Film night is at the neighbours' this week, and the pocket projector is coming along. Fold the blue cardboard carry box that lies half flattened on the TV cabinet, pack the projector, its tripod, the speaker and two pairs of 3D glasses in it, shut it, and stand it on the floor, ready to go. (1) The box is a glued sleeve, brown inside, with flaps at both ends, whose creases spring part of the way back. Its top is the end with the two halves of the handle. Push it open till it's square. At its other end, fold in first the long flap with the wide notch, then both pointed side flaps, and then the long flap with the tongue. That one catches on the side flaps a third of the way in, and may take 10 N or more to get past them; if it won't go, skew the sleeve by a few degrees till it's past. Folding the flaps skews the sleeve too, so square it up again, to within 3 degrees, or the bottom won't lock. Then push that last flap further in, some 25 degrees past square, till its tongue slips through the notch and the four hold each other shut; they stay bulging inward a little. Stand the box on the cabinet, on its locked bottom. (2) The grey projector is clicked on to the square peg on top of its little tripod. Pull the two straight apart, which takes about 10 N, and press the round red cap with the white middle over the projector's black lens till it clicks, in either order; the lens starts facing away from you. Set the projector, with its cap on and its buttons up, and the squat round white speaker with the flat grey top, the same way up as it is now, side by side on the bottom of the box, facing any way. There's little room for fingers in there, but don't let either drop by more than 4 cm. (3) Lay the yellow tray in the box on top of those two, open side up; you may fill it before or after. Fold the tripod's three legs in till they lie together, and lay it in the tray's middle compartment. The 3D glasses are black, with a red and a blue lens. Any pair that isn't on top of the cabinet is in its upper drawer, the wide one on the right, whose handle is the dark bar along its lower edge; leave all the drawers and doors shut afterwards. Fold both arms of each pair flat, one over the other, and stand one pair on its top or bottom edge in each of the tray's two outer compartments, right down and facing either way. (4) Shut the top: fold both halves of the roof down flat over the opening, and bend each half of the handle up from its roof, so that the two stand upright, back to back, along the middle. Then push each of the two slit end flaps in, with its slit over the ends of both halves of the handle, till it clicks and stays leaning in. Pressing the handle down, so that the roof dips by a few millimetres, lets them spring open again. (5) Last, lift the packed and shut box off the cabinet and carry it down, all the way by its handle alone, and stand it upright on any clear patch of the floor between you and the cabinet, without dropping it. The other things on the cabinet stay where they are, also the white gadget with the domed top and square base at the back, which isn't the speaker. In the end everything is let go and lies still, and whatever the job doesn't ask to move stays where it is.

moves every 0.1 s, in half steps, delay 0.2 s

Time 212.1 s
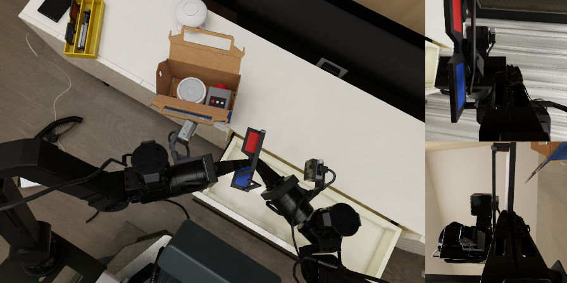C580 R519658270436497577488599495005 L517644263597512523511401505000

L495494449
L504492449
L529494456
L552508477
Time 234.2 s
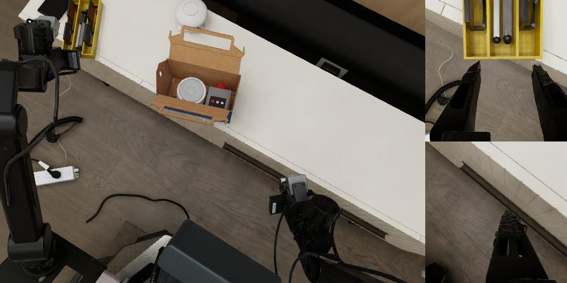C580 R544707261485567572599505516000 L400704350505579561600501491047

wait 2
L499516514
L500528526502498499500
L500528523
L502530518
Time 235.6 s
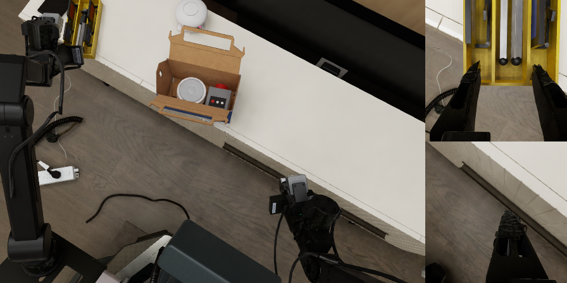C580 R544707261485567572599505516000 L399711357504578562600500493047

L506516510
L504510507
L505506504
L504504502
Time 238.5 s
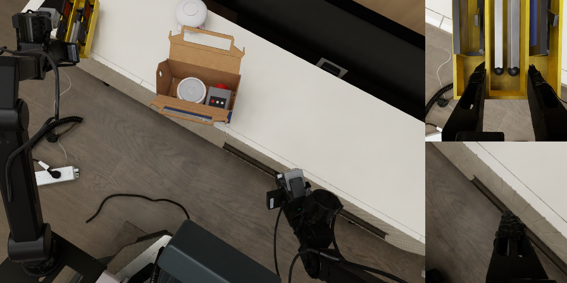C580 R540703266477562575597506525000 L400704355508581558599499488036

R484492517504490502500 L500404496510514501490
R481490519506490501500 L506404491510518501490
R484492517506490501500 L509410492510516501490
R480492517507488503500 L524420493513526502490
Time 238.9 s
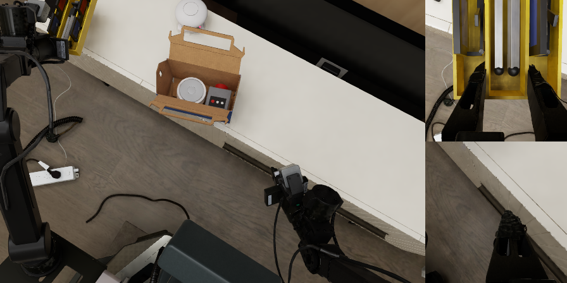C580 R537700269471559576595506531000 L400692351514581557598498479036

R478490521507488503500 L540430489514538501490
R477488524508486502500 L549436484512540500490
R474486523508484502500 L548436482512540500490
R475486525508486502500 L548434482513540499490
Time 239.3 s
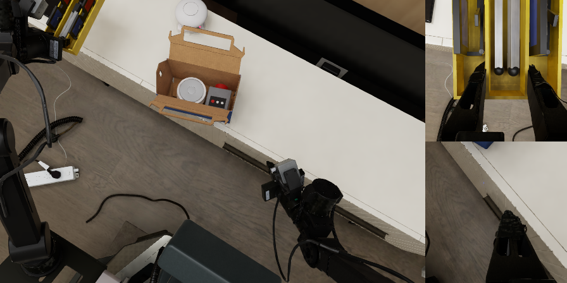C580 R534697273464554576592506539000 L406681348526579556591499459036

R475486525508486502500 L549432484514540501490
R474486526508486505500 L548432482514540501490
R475488525508486505500 L551434483513542499490
R475488525508486502500 L551438483512542500490
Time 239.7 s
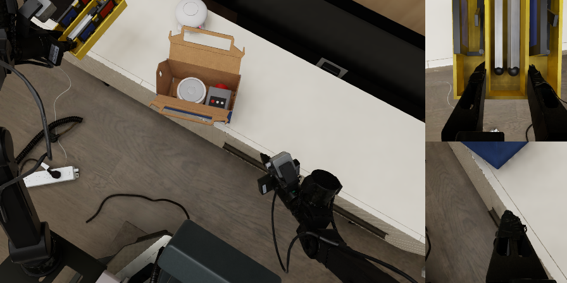C580 R529693277456549575588505548000 L415674343542576550577500436036

R474490523508486502500 L551440483513542502490
R472488524508486502500 L554444481512542500490
R475488525507486503500 L556450480512542500490
R475488525507486503500 L557460482511542498490
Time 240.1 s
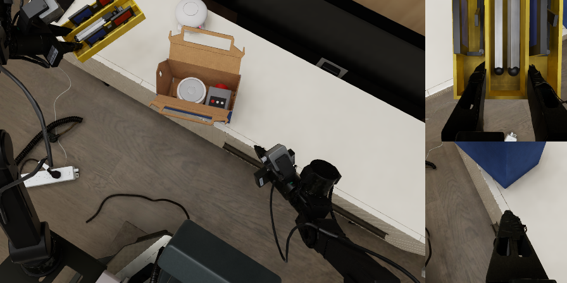C580 R525689282448543574583503556000 L423665338554574540555505417036

R476488526508486502500 L557466482509542499490
R475488525508486502500 L558476483507542500490
R474490523508486502500 L559480485509542499490
R474490523508486505500 L559490485508542498490
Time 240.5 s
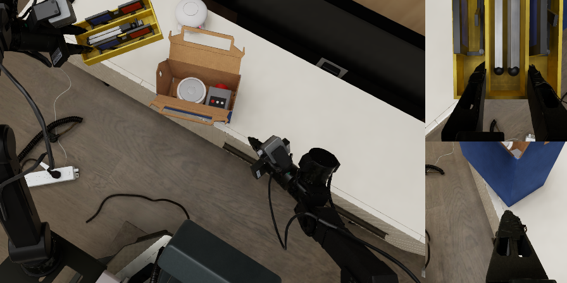C580 R521686286442539571578502563000 L432661335562573528532509406036

R472490524508486505500 L559496485506542499490
R482498516506490501500 L568504484504538500490
R491504508 L573510485504534500490
R497508499 L555500487503524498490
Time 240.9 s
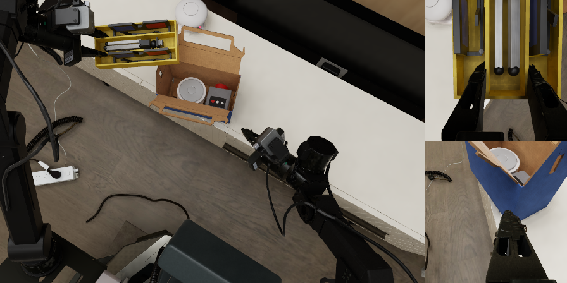C580 R516682291434533567571499570000 L443662331567573510501513401036

R497508499 L557494486501514497490
R499506498 L566490485499508498490
R498506501 L567486482501508497490
R500504500 L564482482501508497490
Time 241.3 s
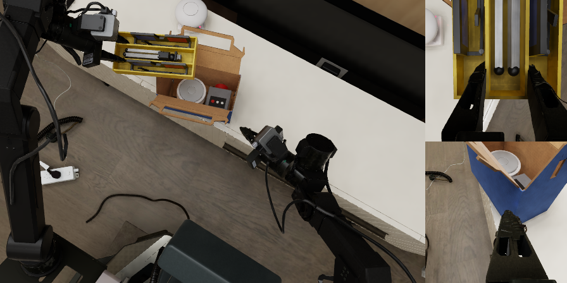C580 R516682291433532567570499571000 L453665329567574501489511401036

R500504500 L558482483501506497490
L559482485501506494490
L545486489502506496490
L534488491503504498490
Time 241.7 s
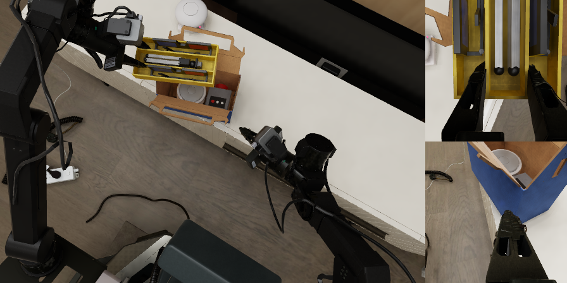C580 R515683291433533567570499571000 L464666326566575497485509401036

L528492492502502499490
L526492493502502499490
L524490493
L520492495503502498490
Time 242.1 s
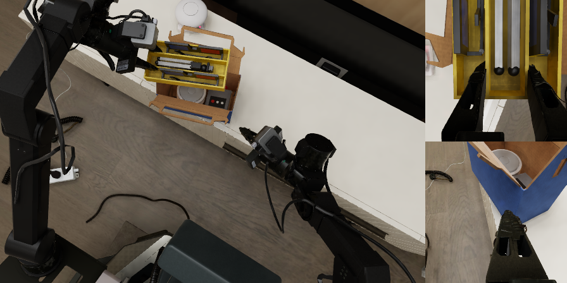C580 R515683291433533567570499571000 L470667325566575495484508402036

L520492495503502501490
L519490493
L520486495
L512486497
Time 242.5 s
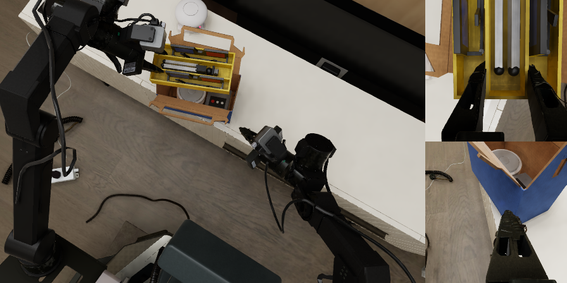C580 R515683291433533567570499571000 L472668324564577495483508402036

L508486498
L503484498
L503484498
L503484498
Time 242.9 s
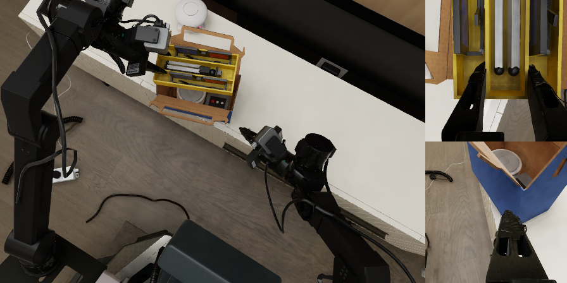C580 R515683291433533567570499571000 L474669324564577495483507402036

L505482497
L504482500
L504488500
L502496499
hold
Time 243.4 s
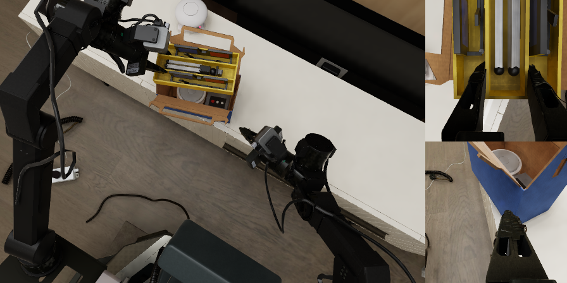C580 R515683291433533567570499571000 L474667323565576495483509402036

hold
hold
hold
L502514499503510505490
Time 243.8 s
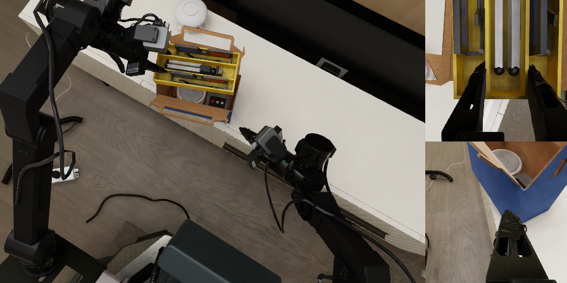C580 R515683291433533567570499571000 L475667323565576495483509402036

L504530495508518509490
L503548498498512508490
L501560497487504506490
L498562501488500507490
L498556501492500510490
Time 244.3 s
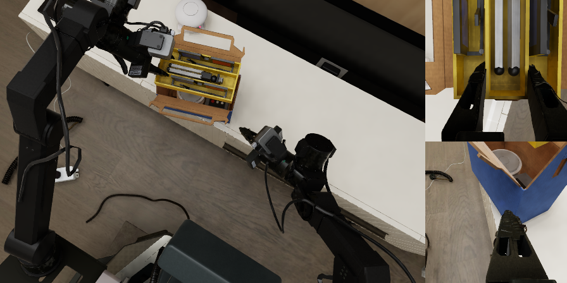C580 R515683291433533567570499571000 L475671323562578492475509404036

L499538498495500508490
L499532498497500511490
L498530501502500515490
L502528499502502515490
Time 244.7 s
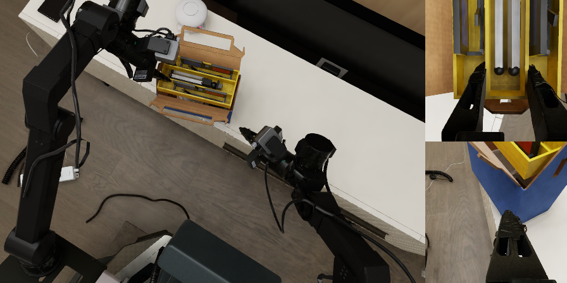C580 R515683291433533567570499571000 L475680323558580488475504403036

L502522499502502511490
L502520499506500513490
L500520500509500518490
L502514496504502514490
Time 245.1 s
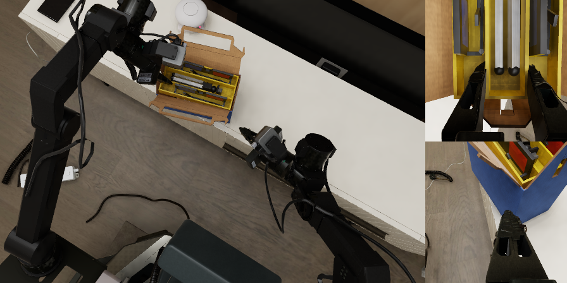C580 R515683291433533567570499571000 L475684323550586490474504403036

L502510496506502513490
L500514500509500518490
L502510499505500511490
L502504499
